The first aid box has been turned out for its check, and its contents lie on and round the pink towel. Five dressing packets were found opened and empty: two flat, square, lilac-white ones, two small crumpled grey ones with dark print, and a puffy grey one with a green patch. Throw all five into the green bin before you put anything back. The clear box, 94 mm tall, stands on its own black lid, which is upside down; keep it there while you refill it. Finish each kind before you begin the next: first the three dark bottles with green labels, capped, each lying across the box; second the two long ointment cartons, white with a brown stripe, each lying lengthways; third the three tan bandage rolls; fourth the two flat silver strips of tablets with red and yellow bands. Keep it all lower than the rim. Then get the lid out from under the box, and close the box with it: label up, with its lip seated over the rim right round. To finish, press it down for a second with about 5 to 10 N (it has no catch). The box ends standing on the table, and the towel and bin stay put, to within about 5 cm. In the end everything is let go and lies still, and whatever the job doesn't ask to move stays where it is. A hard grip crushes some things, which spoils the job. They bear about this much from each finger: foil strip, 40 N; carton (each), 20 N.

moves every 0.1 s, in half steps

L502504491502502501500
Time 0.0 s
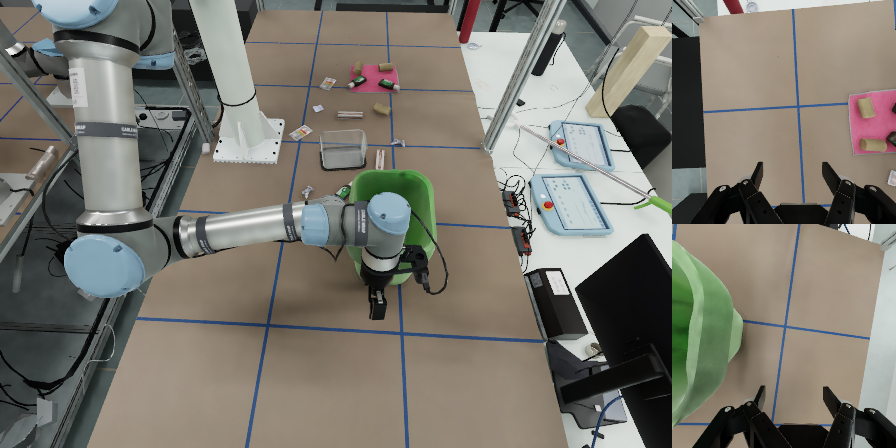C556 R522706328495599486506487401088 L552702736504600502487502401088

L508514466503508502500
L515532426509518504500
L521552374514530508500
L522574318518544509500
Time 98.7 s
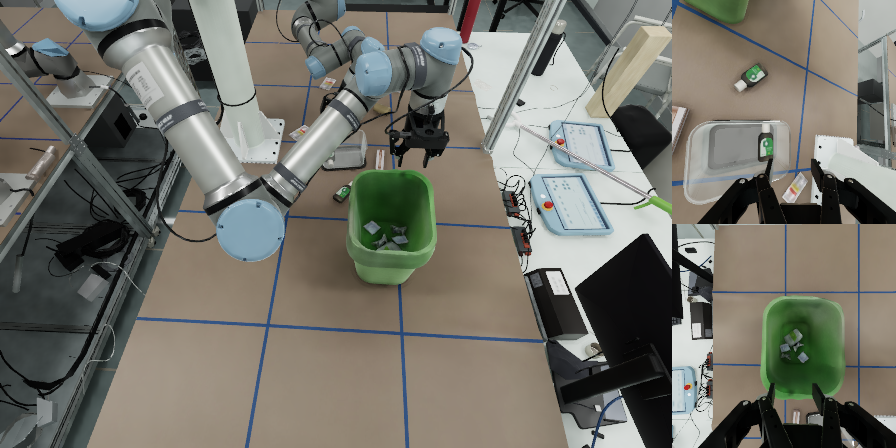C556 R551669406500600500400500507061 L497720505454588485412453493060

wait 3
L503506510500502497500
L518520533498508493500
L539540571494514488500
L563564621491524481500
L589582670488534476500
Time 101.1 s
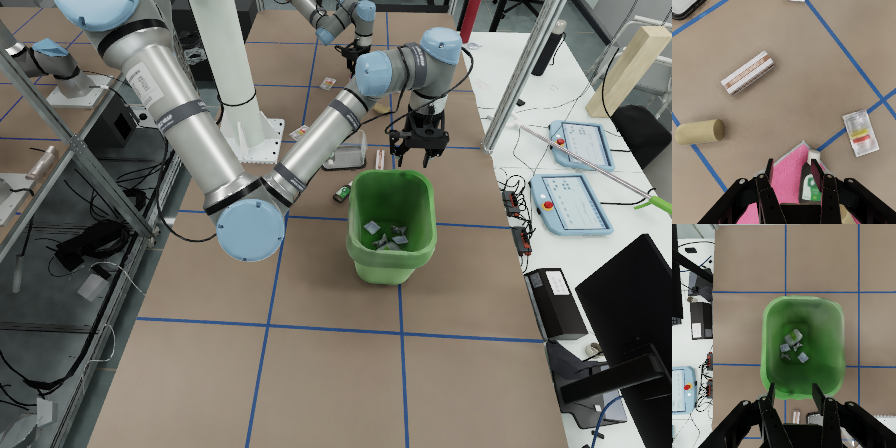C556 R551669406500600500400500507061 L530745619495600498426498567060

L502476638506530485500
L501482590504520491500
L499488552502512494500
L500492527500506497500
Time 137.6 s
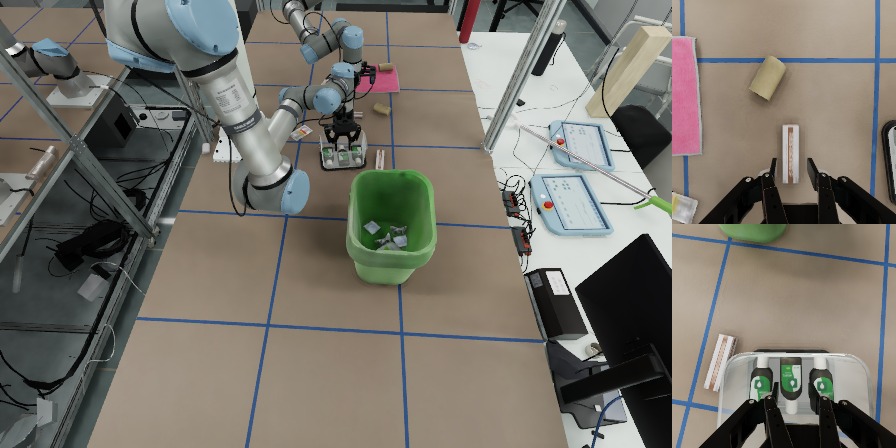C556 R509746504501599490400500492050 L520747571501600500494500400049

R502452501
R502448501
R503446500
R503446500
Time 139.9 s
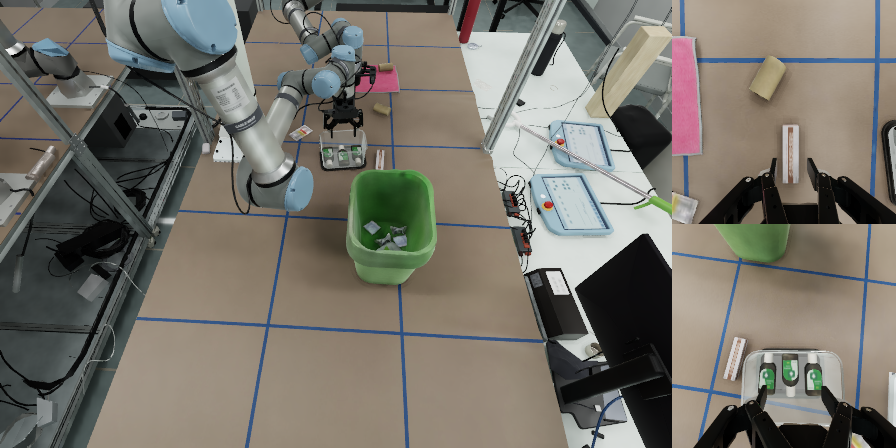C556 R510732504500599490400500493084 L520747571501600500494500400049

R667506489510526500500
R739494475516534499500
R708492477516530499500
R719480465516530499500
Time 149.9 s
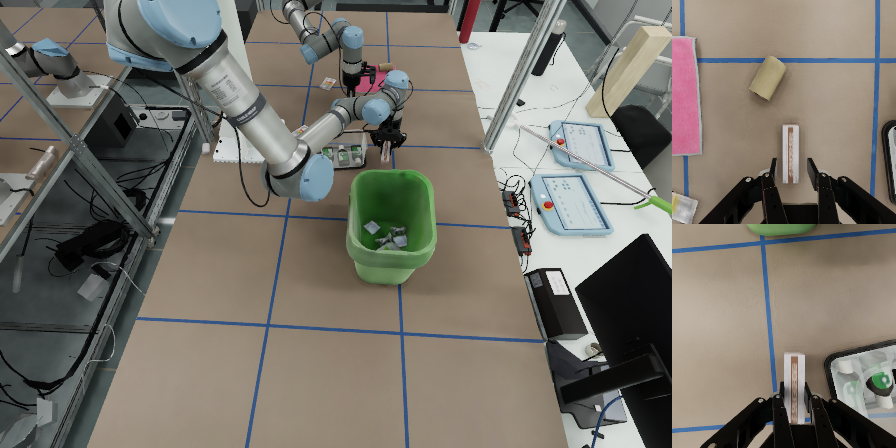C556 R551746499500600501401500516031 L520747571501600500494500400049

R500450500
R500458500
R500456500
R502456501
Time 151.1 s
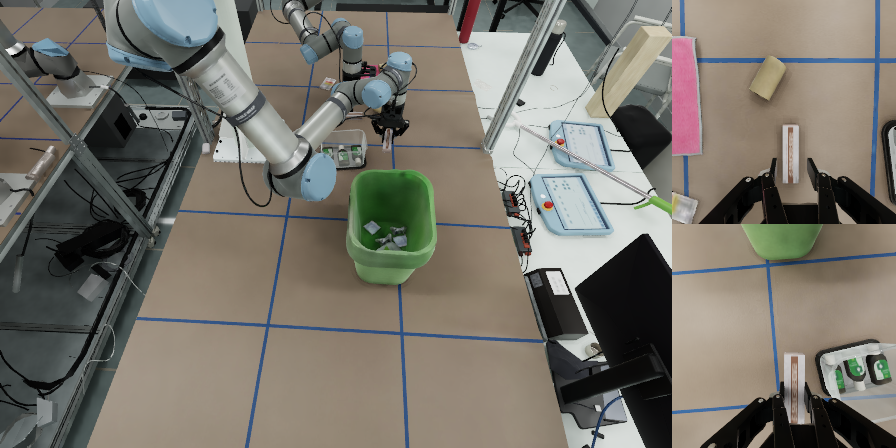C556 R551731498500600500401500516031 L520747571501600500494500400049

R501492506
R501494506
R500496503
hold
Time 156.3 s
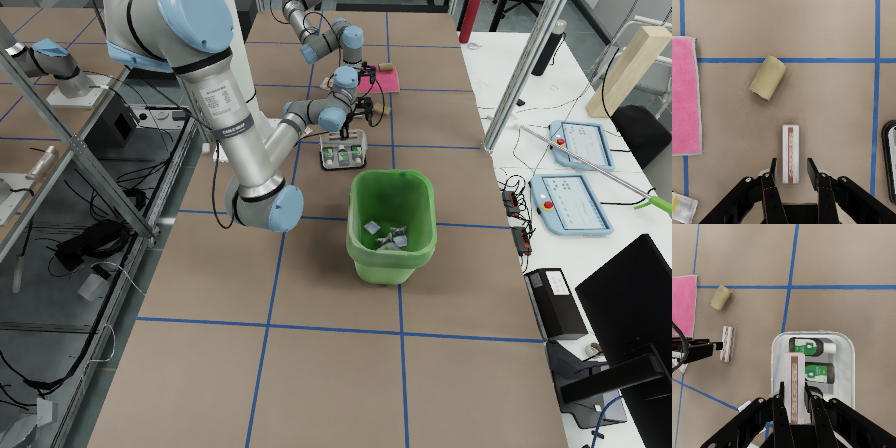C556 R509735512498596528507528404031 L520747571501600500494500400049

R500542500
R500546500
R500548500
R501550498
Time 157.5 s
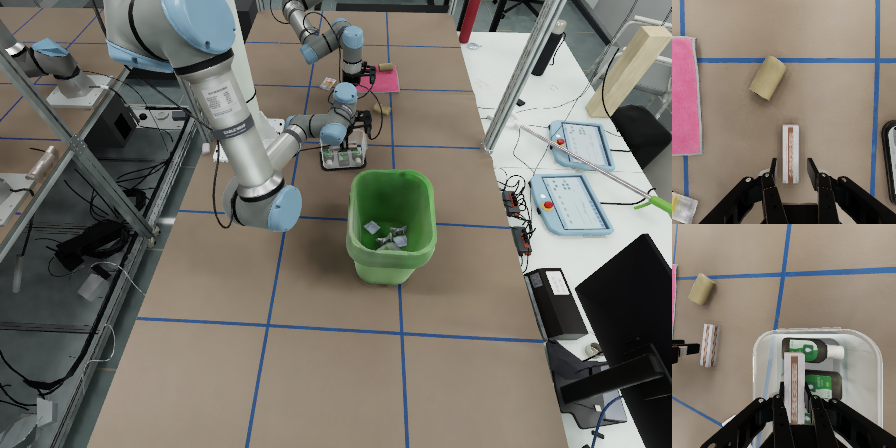C556 R509749512498596528507528404031 L520747571501600500494500400049

R500512500
R500508500
R500506500
R500502500500498500506
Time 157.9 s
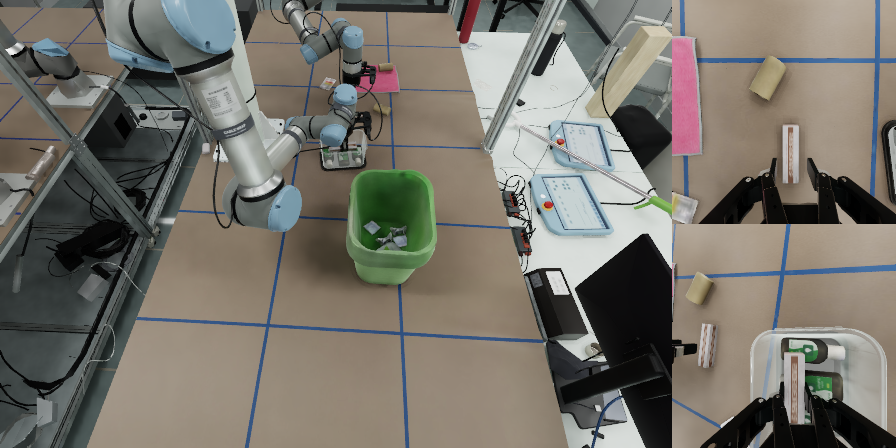C556 R509750512498596528507528404031 L520747571501600500494500400049

R500500500500500500506
R500498500500500500506
R500496500500500500506
R500484500
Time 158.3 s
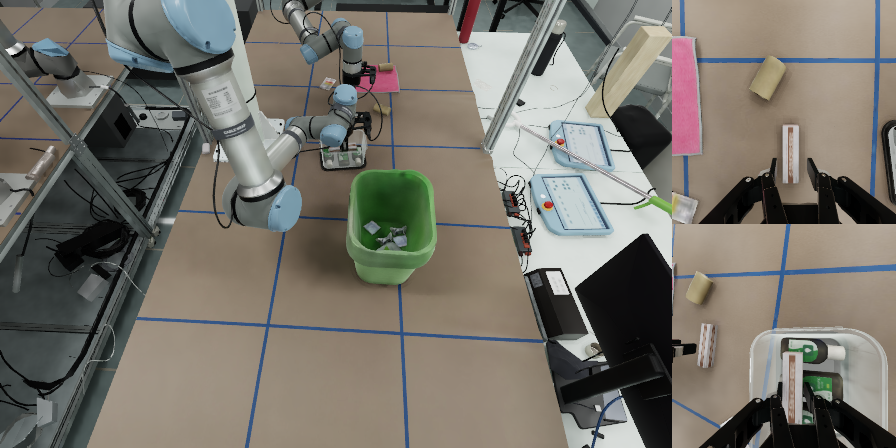C556 R509750512498596528507528404037 L520747571501600500494500400049

R500472500
R500462500
R503454500
R504450498
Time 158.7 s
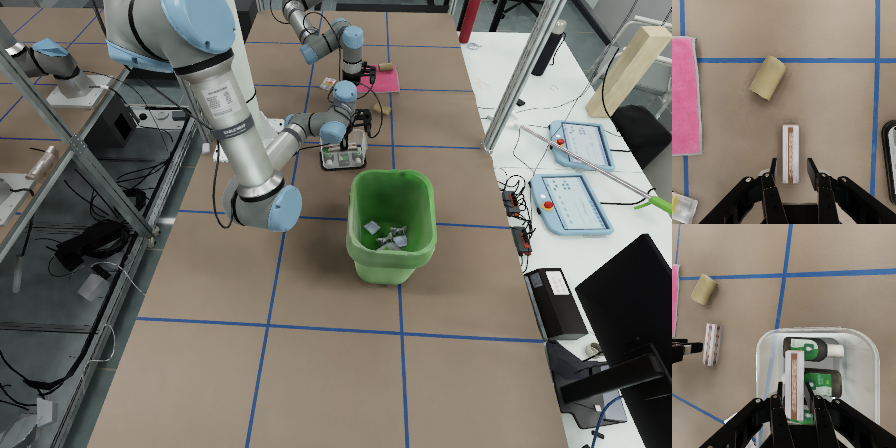C556 R509746512498596528507528404037 L520747571501600500494500400049

R504452498
R503450500
R501450498
R503448500
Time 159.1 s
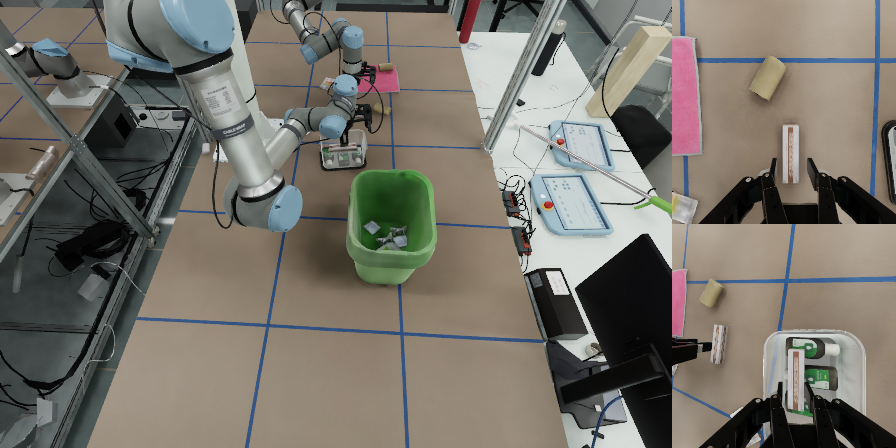C556 R509741512498596527507528404037 L520747571501600500494500400049

R503446500
R503446500
R503448500
R503452500500500500484
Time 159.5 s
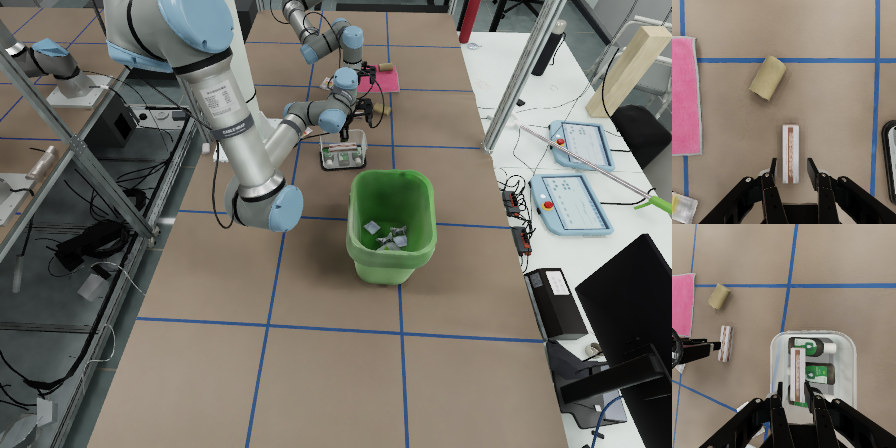C556 R509735512498596527507528404037 L520747571501600500494500400049

R500456500500500500484
R500466500500500500484
R500476500
R503484500500500500495
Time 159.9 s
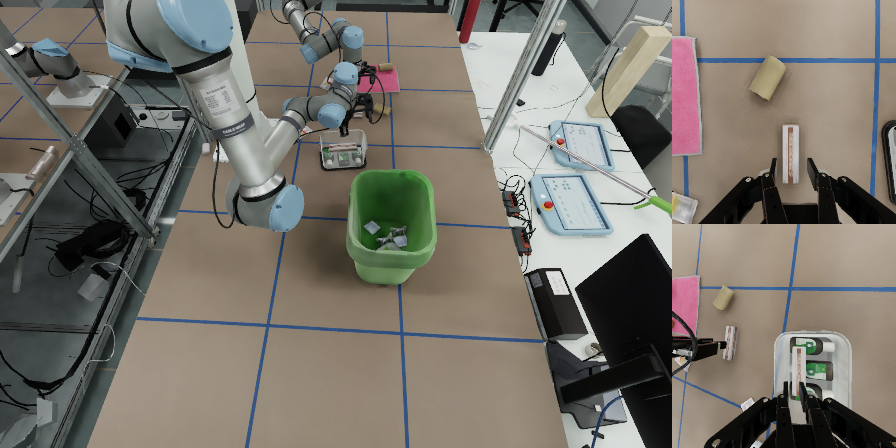C556 R509731512498596527507527404021 L520747571501600500494500400049

R503490500
R503494500
hold
hold
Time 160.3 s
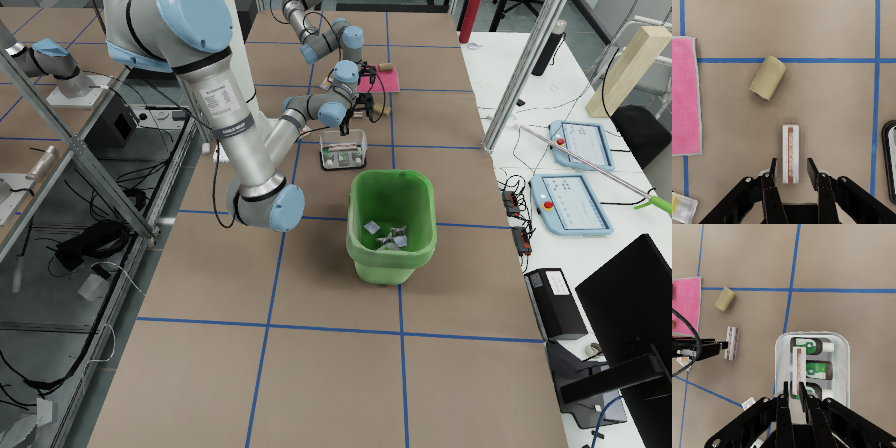C556 R509730512498596527507527404020 L520747571501600500494500400049

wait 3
R497500480
R489496427491500498500
R475484352484500498500
R455464271474500495500
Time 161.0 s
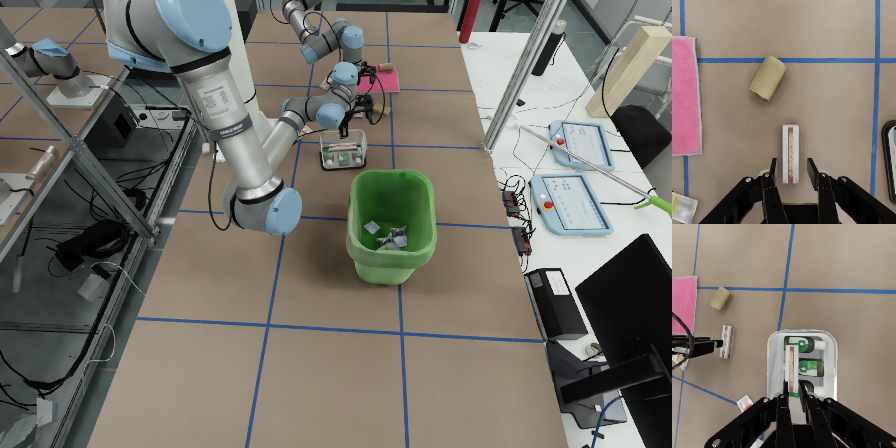C556 R508730504498597525508525403020 L520747571501600500494500400049

R459466299478500496500
R440446257471500496500
R423428237468500496500
R435438285474500498500
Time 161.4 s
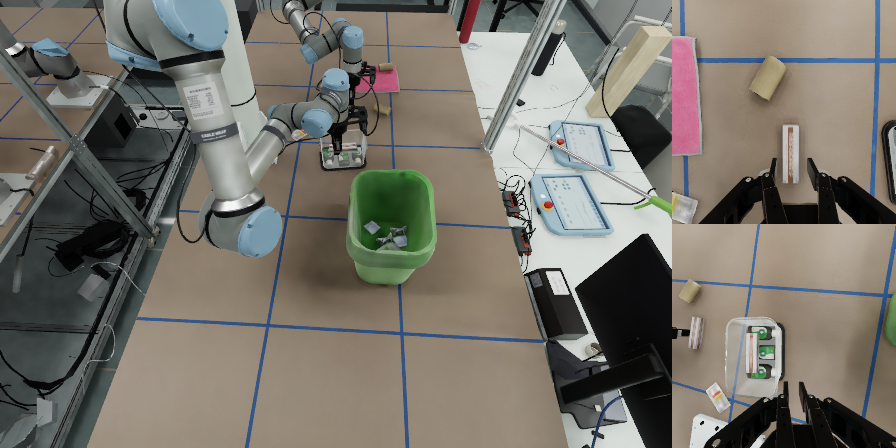C556 R501724476500599514508514401020 L520747571501600500494500400049

R423424277473502500500
R422420299474502501500
R430428332477500501500
R447446379484500501500
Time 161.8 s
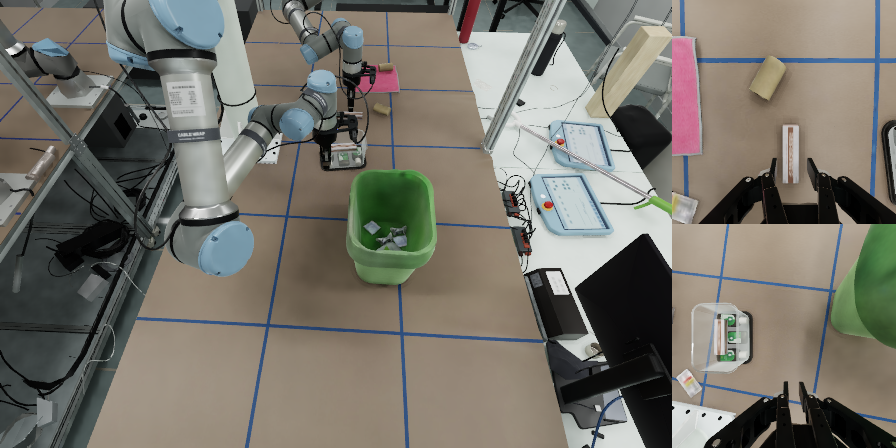C556 R493715452500600503508503400020 L520747571501600500494500400049

R466464425490500500500
R482480460
R490490480
R496496489
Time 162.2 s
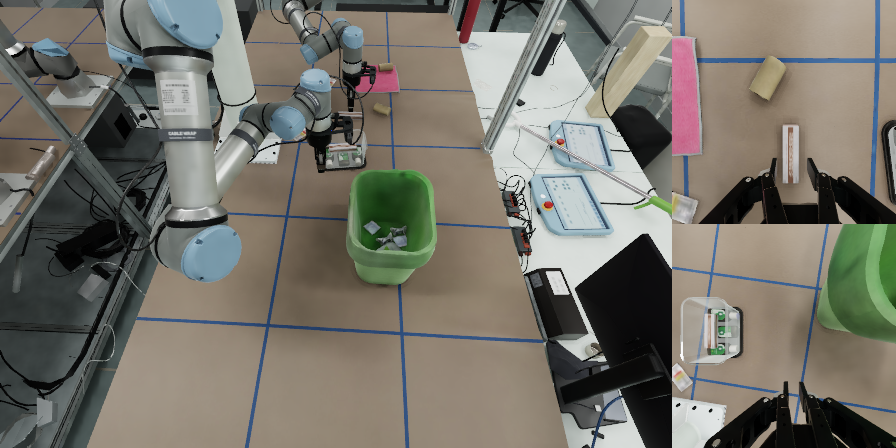C556 R490712445500600500508500400020 L520747571501600500494500400049

R496498495
hold
hold
hold
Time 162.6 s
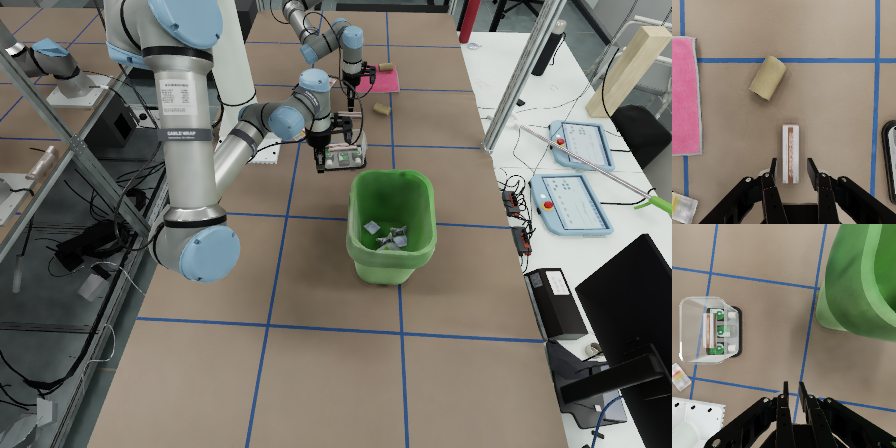C556 R489712445500600500508500400020 L520747571501600500494500400049

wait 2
L500512500
L497524500500502500500
L496536499
L493544500500504500500
L494548501
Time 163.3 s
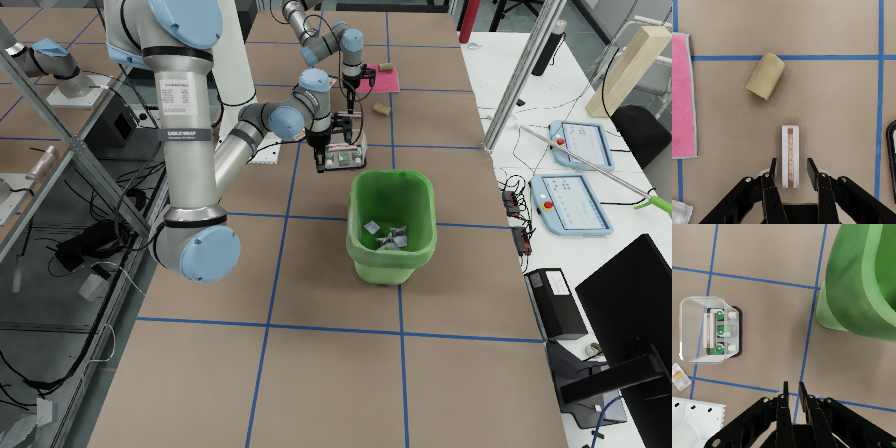C556 R489712445500600500508500400020 L520750570501600500493500400049

L496548502
L497540500
L499536502
L499532502
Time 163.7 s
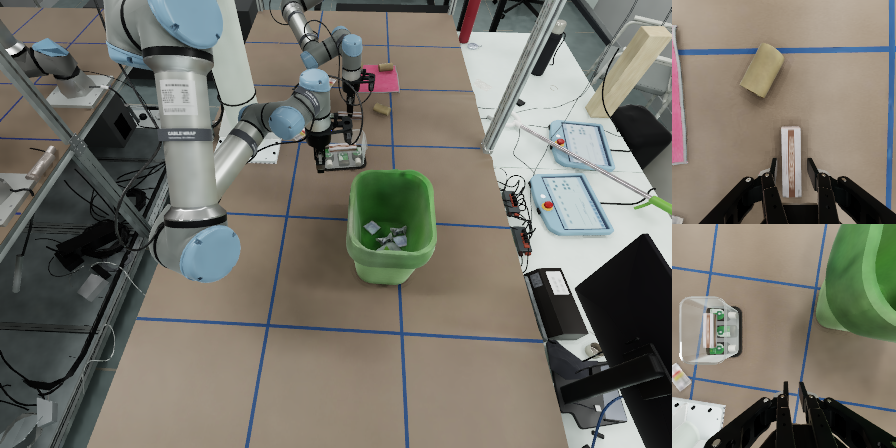C556 R489712445500600500508500400020 L520755570501600500492500400049

L497526500
L497522500
L498516499
L498512499
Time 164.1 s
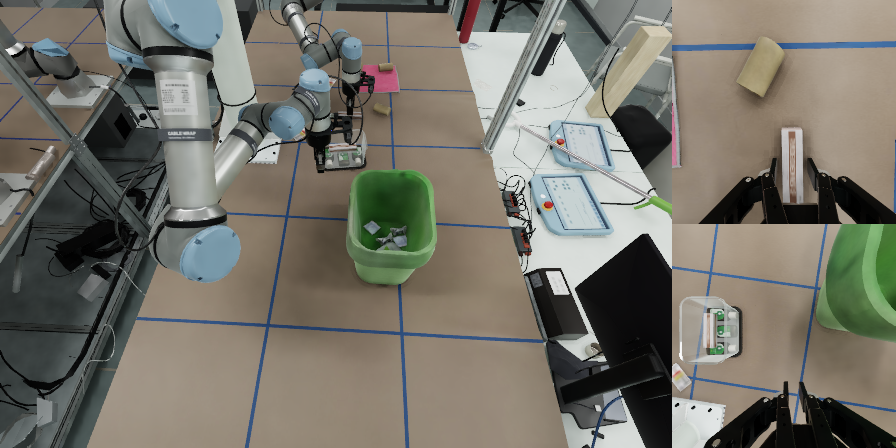C556 R489712445500600500508500400020 L520758571501600500492500400049

L498508499500498500500
L498506499
L498504499499496502482
L498502499499498502482
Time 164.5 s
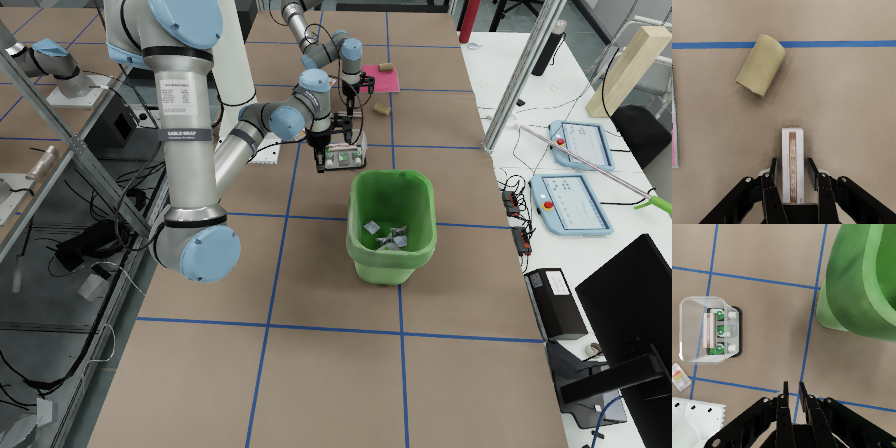C556 R489712445500600500508500400020 L520758571501600500493500400049

L498502499499498502482
hold
L500500500500500500491
hold
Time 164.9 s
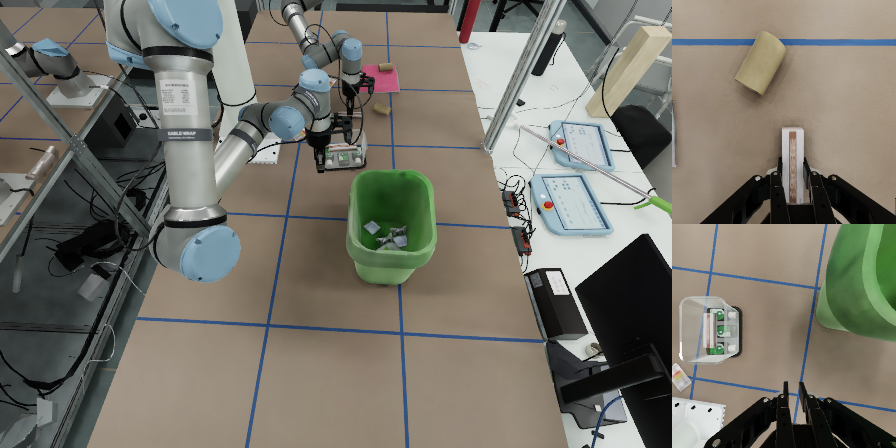C556 R489712445500600500508500400020 L519759571500600500493500400031

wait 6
L501486498
L500474497
L501464498
L498456499
L498452499
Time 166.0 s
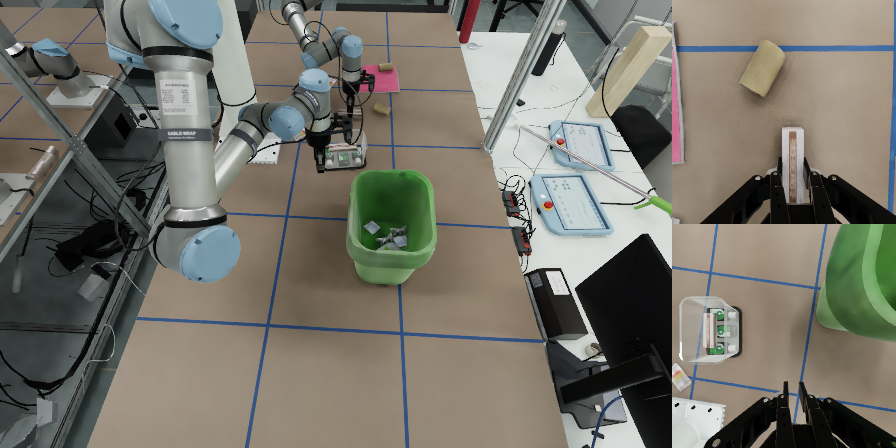C556 R489712445500600500508500400020 L520755570501600500493500400031

L500452500
L499464502
L499478502
L499488502
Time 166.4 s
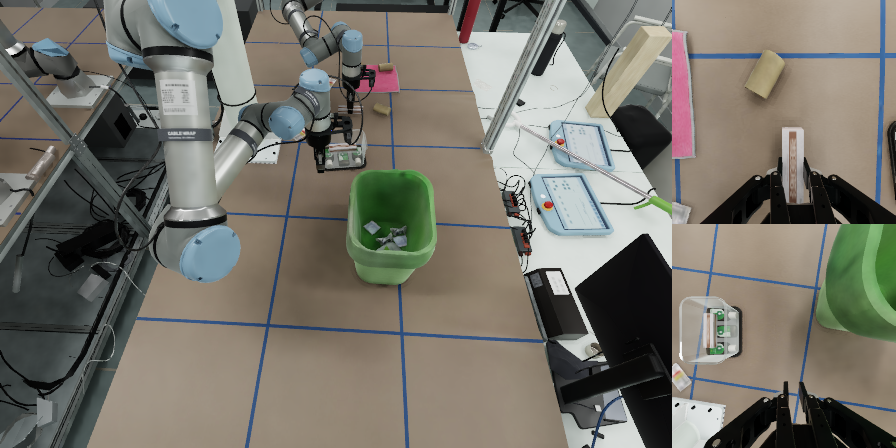C556 R489712445500600500508500400020 L520750570501600500493500400031

L499496502
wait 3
L498490469497498500500
L495464385488494499500
L486420269477488498500
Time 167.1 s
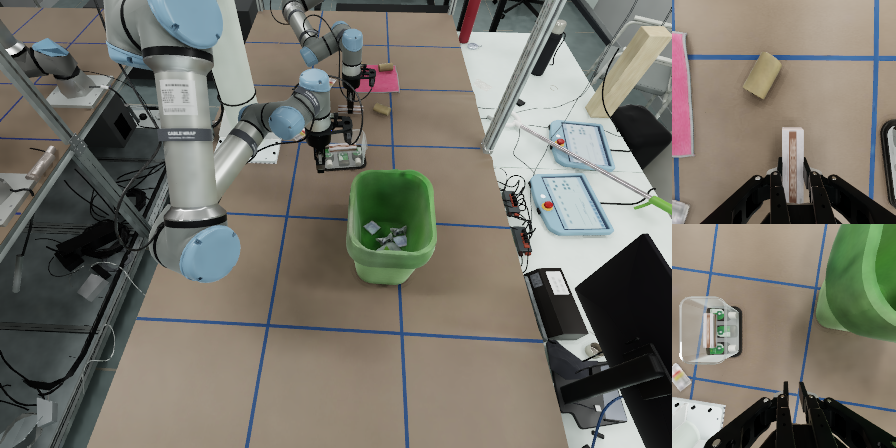C556 R489712445500600500508500400020 L520748566501600498494498400031

L486426283477488498500
L470384204468484499500
L474406272476486499500
L459366222468484499500
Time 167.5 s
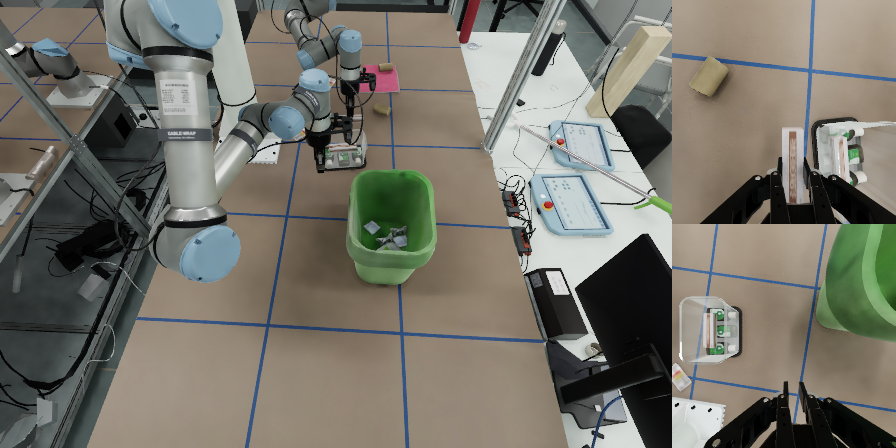C556 R489712445500600500508500400020 L517737536502599487500487401031

L465394288476488499500
L455370268472486501500
L457380299476488502500
L464408349482490501500
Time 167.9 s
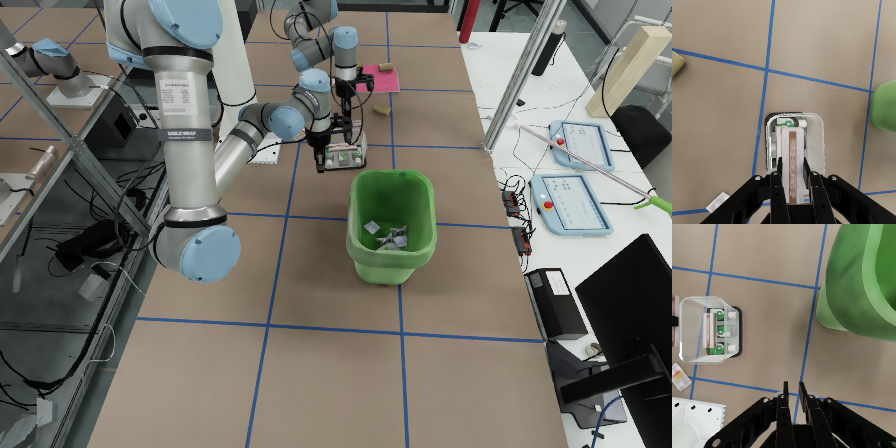C556 R489712445500600500508500400020 L513723509503597476505476403031

L475438399489494502500
L484466444494496501500
L493484470
L496492485
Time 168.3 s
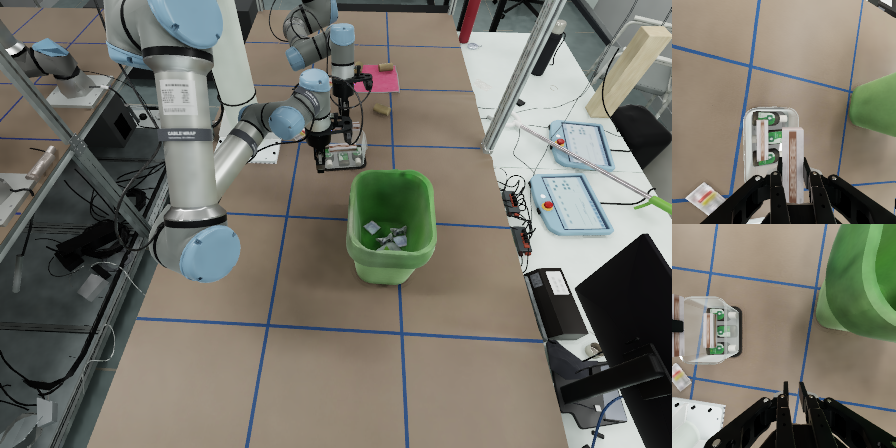C556 R489712445500600500508500400020 L511717500503596473508473404031

L497496490
L498498496
L498500499
hold
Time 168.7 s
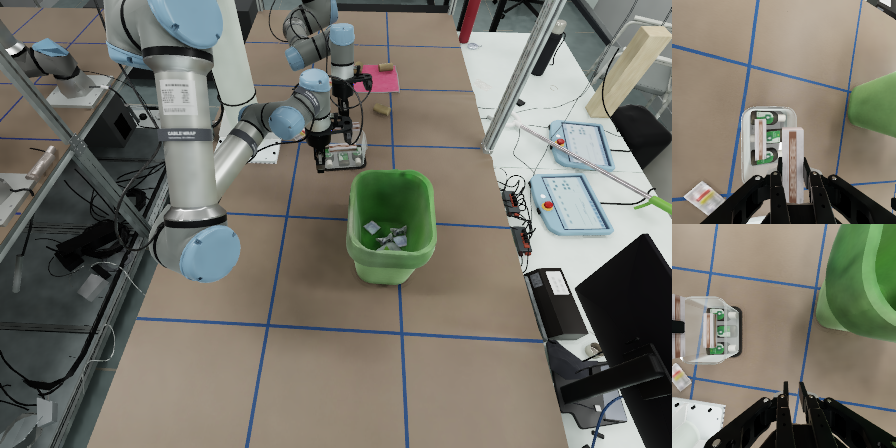C556 R489712445500600500508500400020 L510716499503596473508473404031

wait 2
L502514501
L502526501
L502538501
L500546503
L500550503
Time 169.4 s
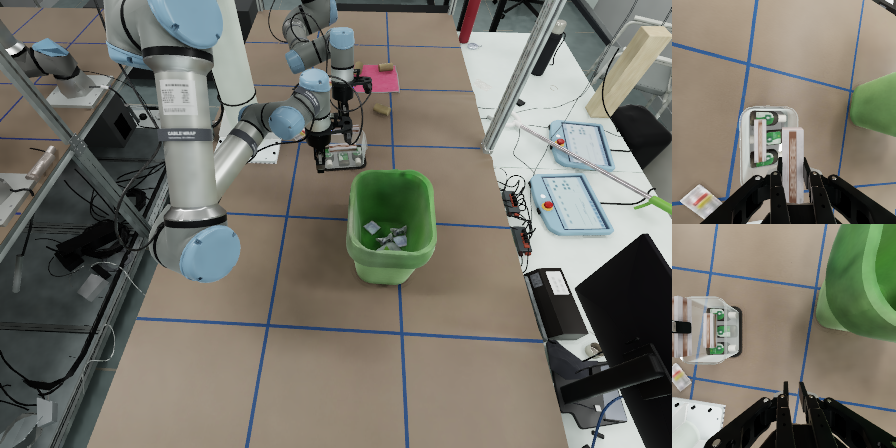C556 R489712445500600500508500400020 L510720499503596473508473404031

L500552503
L500550503
L500550503
L500550503
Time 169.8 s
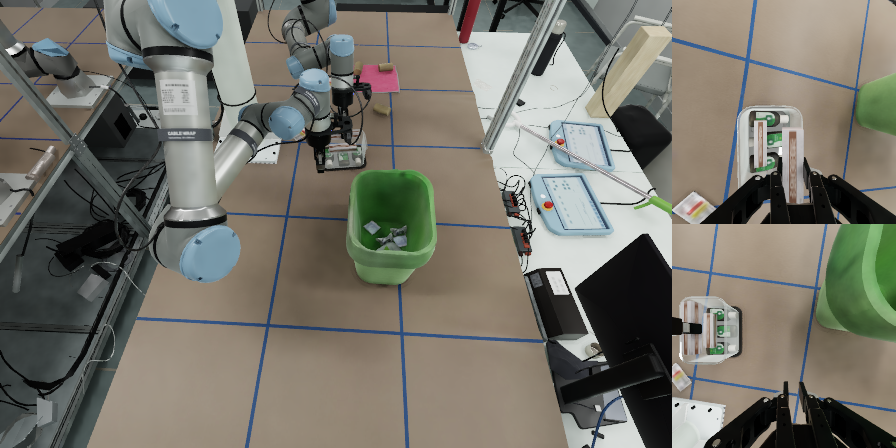C556 R489712445500600500508500400020 L510726499503596473508473404031

L500552503
L500552503
L500552503
L500552503
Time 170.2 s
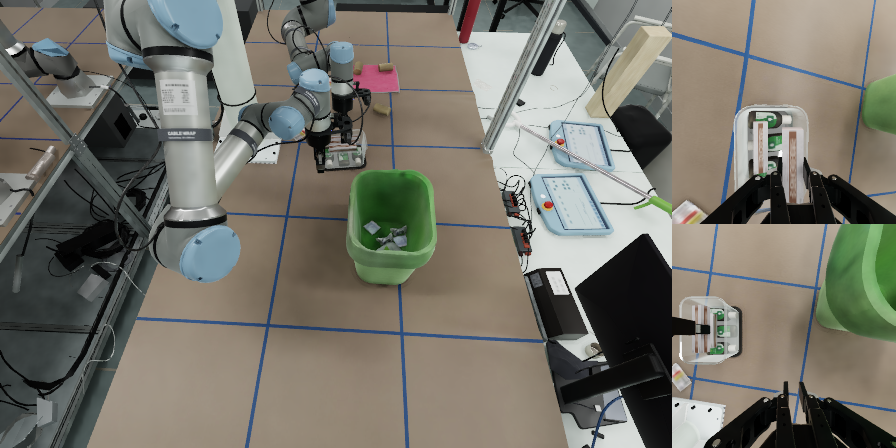C556 R489712445500600500508500400020 L510731499503596473508473404031

L502550501
L502552501
L500552503
L500552503
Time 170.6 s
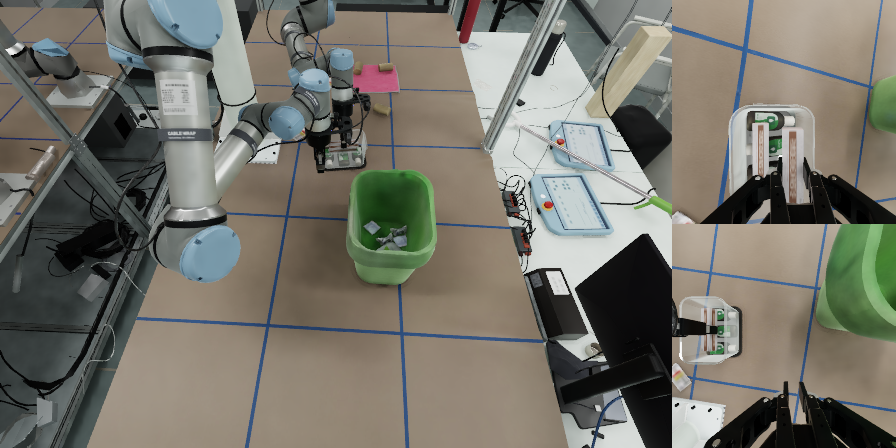C556 R489712445500600500508500400020 L510737499503596473508473404031

L500552503
L500552503
L500552503
L500550503
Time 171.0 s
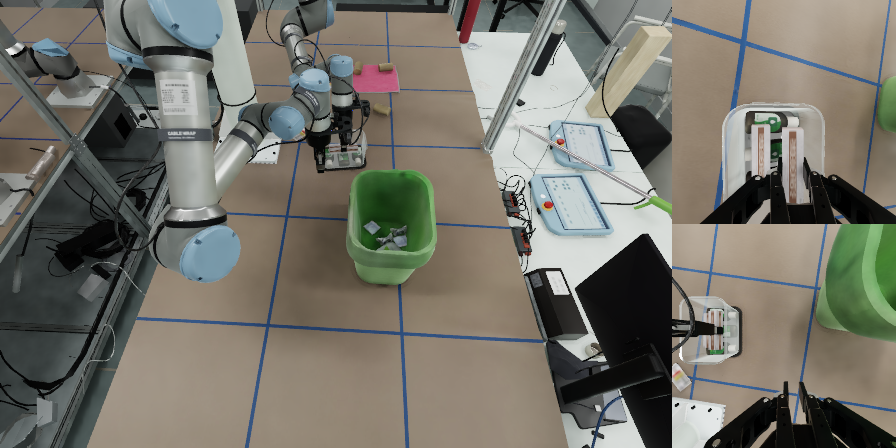C556 R489712445500600500508500400020 L510743499503596473508473404031

L500546503
L500540503
L500532503
L500524503
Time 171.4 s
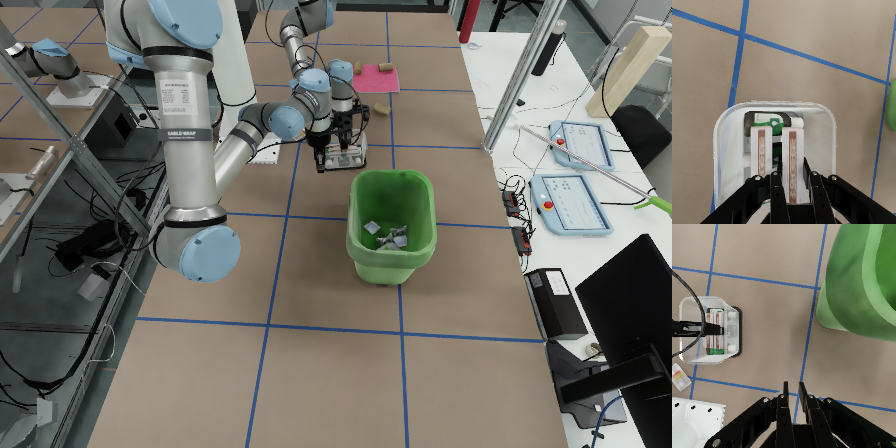C556 R489712445500600500508500400020 L510748499503596473508473404031

L500518503
L500512503
L502508501
L502506501
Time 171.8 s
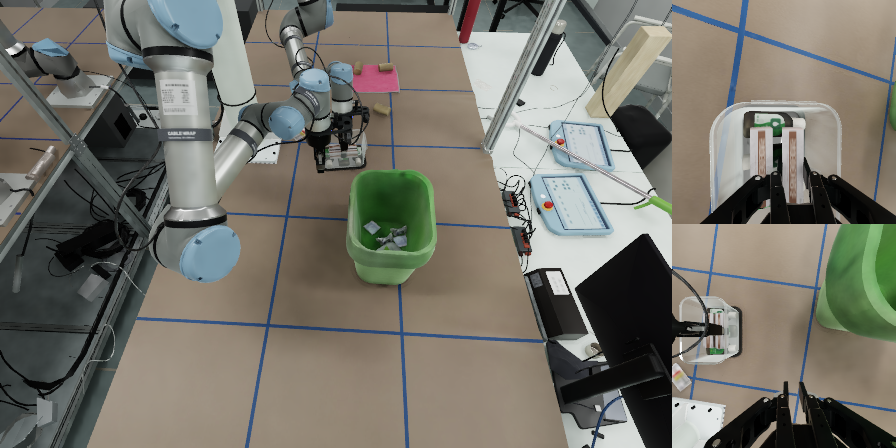C556 R489712445500600500508500400020 L510749499503596473508473404031

L502504501500500500506
L502502501500502500506
L500498500500502500506
L499498502500502500506
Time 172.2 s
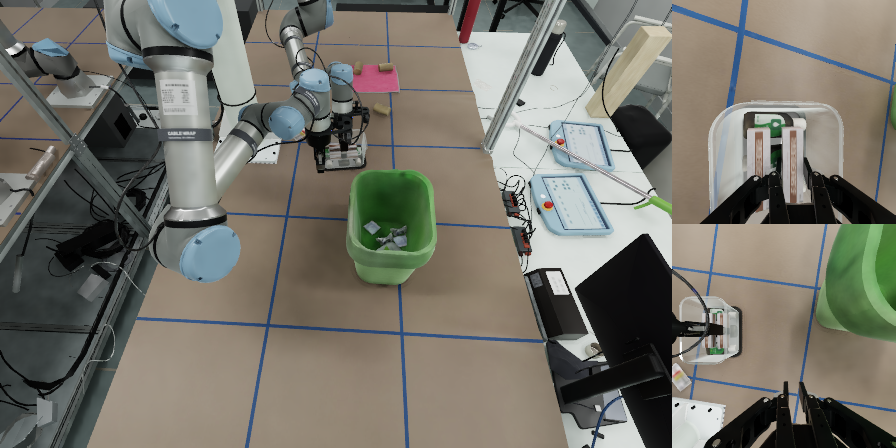C556 R489712445500600500508500400020 L510750499503596473507473404036

L499484502
L500472500
L500460500
L502454501
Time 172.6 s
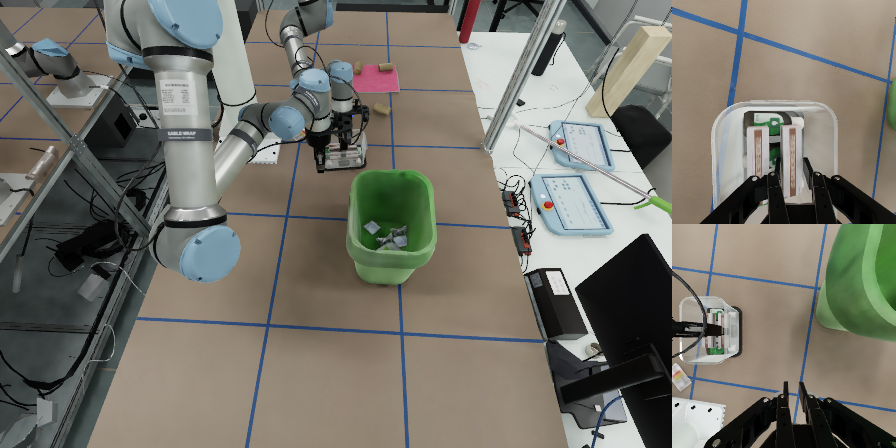C556 R489712445500600500508500400020 L510748499502596473507473404037

L503450502
L503452502
L503452502
L500452503
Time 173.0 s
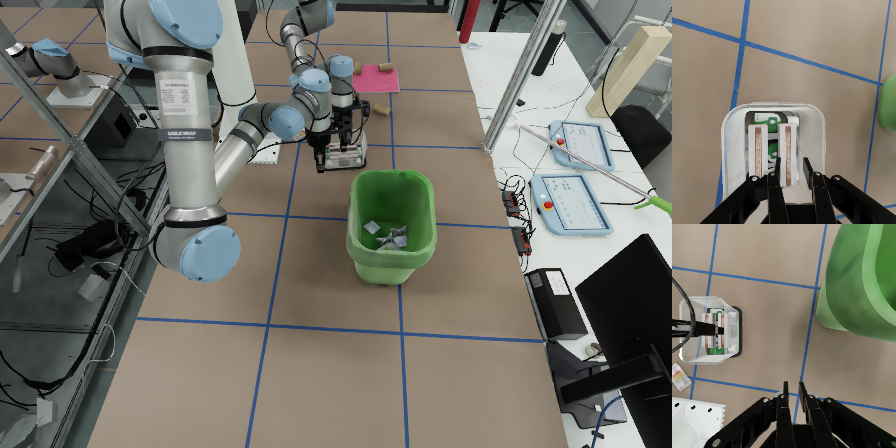C556 R489712445500600500508500400020 L510742499502596473507473404037

L500450503
L502448501
L502446501
L502450501
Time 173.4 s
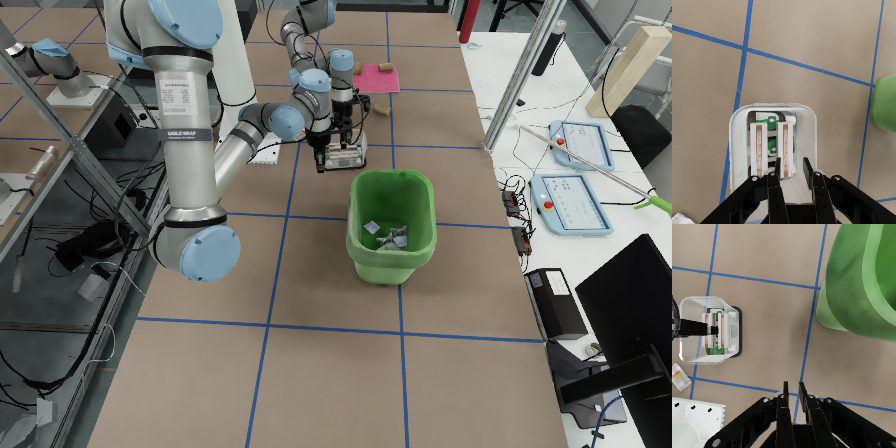C556 R489712445500600500508500400020 L510737500502596473507473404037

L503448500498500499540
L501446498497500500540
L501444498497500500540
L501448498499500502540
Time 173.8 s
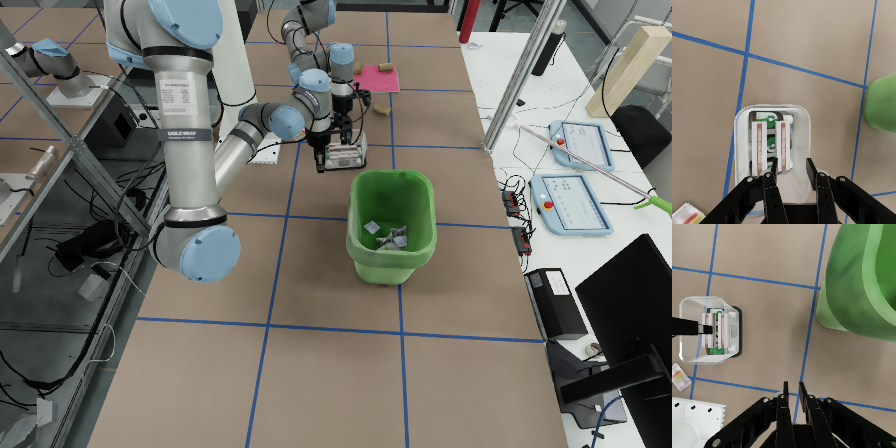C556 R489712445500600500508500400020 L510731500502596473507473404053

L501460498500500500540
L501470498500500500527
L501480498500500500514
L501486498500500500511
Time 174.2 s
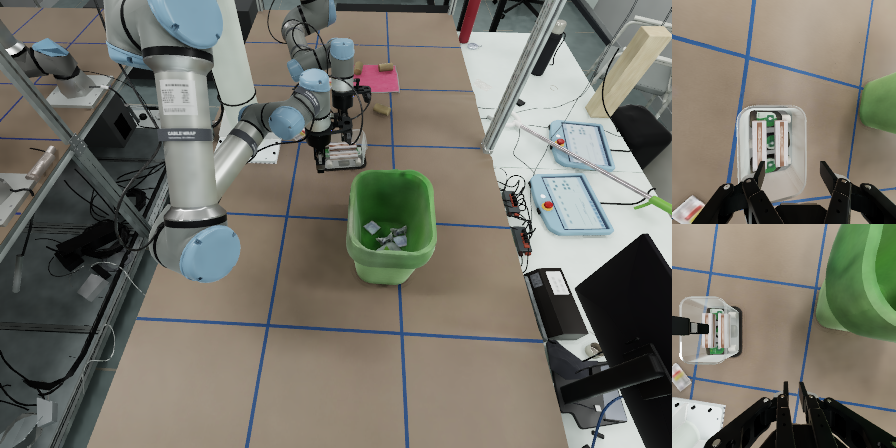C556 R489712445500600500508500400020 L510728500502596473507473404085

L502490497498500499505
L502492497
L502494497
L501494498
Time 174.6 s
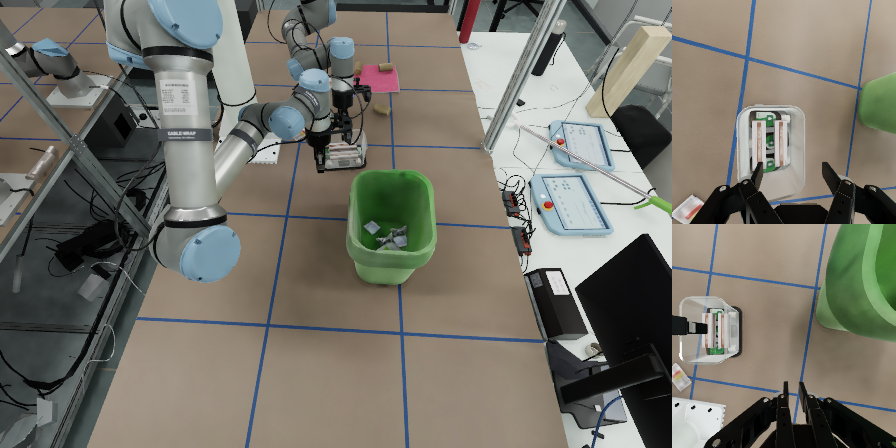C556 R489712445500600500508500400020 L510727500502596473507472404087

hold
hold
hold
hold
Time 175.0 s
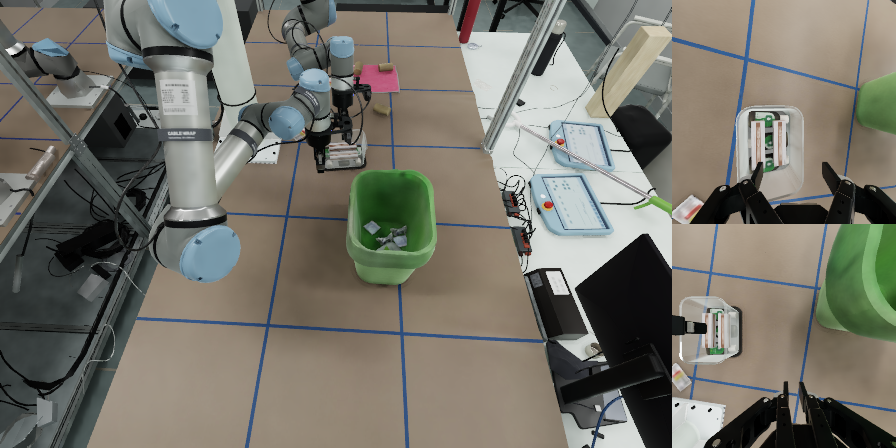C556 R489712445500600500508500400020 L510726499503596472507472404087

hold
hold
L499504502
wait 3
L534524542508490503500
L614566651520462507500
L707610802534426515500
L694598782531430513500
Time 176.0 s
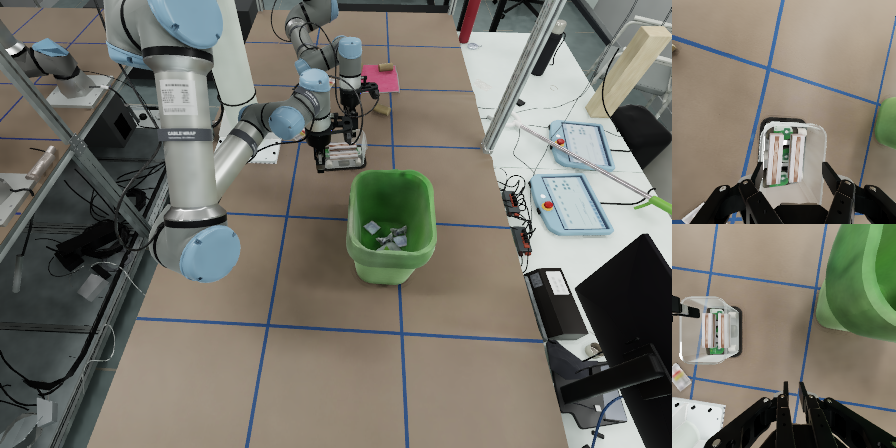C556 R489712445500600500508500400020 L521733514503598479520479404087

L650574728524444511500
L670574802528426513500
L626552734521442508500
L598538687515454506500
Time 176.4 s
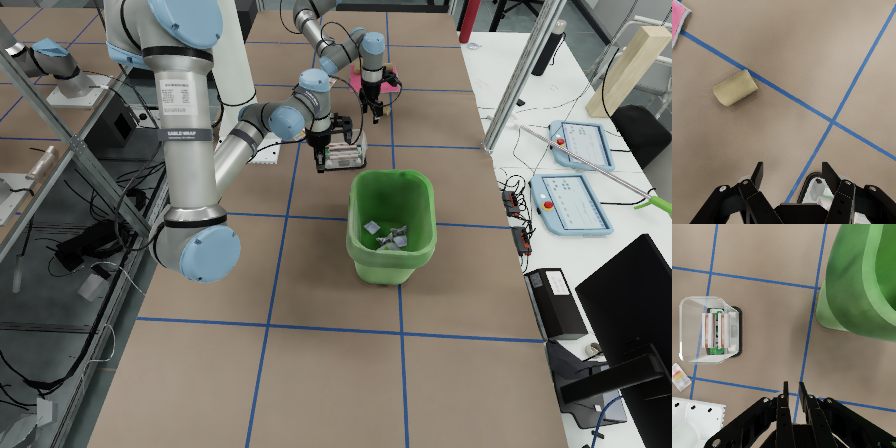C556 R489712445500600500508500400020 L541743546503600491546490412087

L613540745518440509500
L583528691515454506500
L583526701515450506500
L556516646511464506500
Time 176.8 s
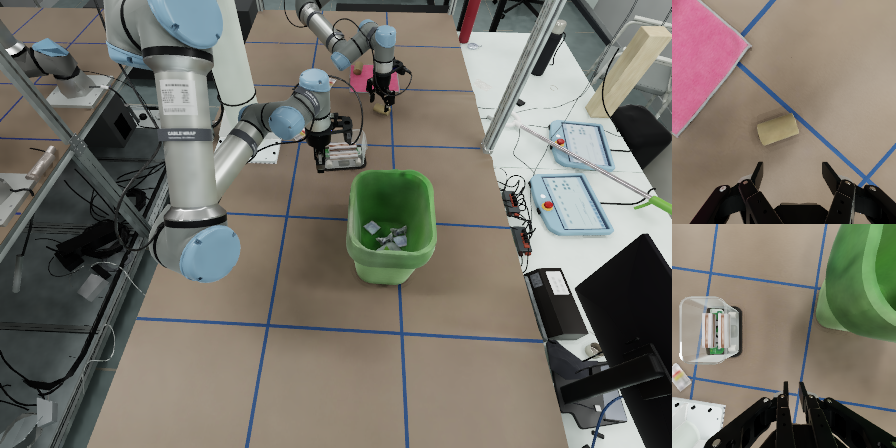C556 R489712445500600500508500400020 L552747570501600498563497423087

L538510597508476503500
L521504555503486502500
L511502528502492501500
L505500514
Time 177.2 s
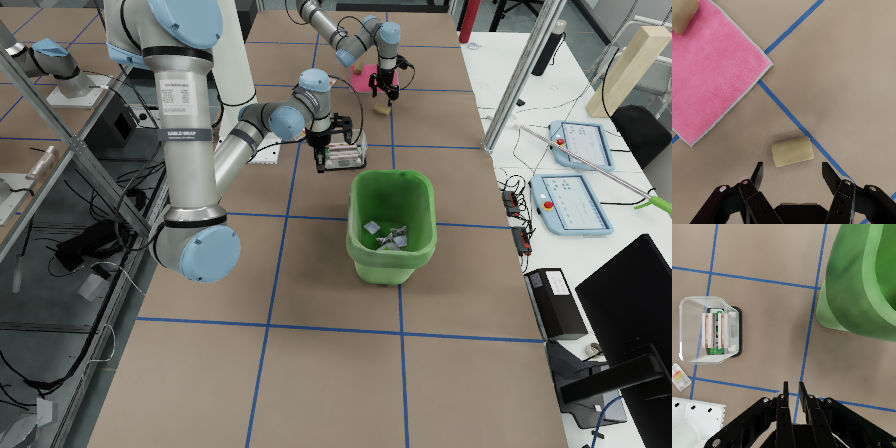C556 R489712445500600500508500400020 L555748579500600500569500428087

L502498507
hold
hold
hold
